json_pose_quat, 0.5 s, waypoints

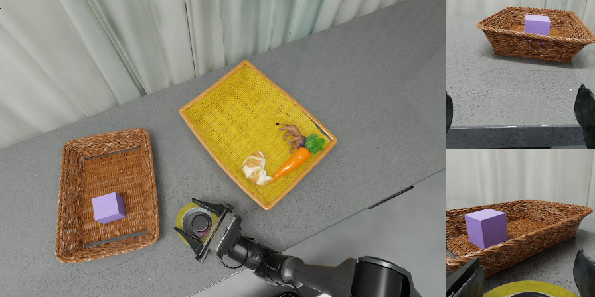R 383 23 76, 83 56 1, 56 -83 1, 69. L 181 275 69, 99 -8 -13, -8 -100 2, 98. Camera 225 4 760, 37 -18 -91, -43 -90 0
{"right": {"position": [0.383, 0.023, 0.076], "rotation": [0.207, -0.672, -0.210, -0.679], "gripper": 0.069}, "left": {"position": [0.181, 0.275, 0.069], "rotation": [0.032, 0.753, -0.024, 0.657], "gripper": 0.098}}

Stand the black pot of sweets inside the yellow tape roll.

{"right": {"position": [0.378, 0.019, 0.115], "rotation": [0.206, -0.675, -0.211, -0.676], "gripper": 0.070}}
